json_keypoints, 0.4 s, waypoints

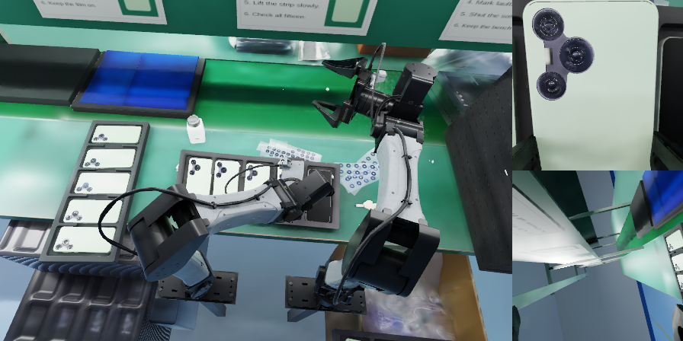R 384 -106 365, 49 87 -6, -21 5 -98, 98. L 253 -62 92, 63 -6 -78, -1 -100 8, 70. Camera -126 16 832, 51 2 -86, 7 -100 1
{"right": {"points": [325.5, -210.5, 371.8, 396.8, -109.3, 422.2, 372.0, -103.1, 307.2]}, "left": {"points": [178.2, -54.6, 185.2, 253.0, -107.1, 95.3, 253.6, -17.1, 88.5]}}

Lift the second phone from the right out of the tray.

{"right": {"points": [325.1, -210.1, 371.9, 396.9, -109.2, 422.3, 371.8, -102.9, 307.0]}, "left": {"points": [170.3, -30.5, 231.5, 250.7, -101.4, 164.4, 251.9, -27.3, 135.0]}}
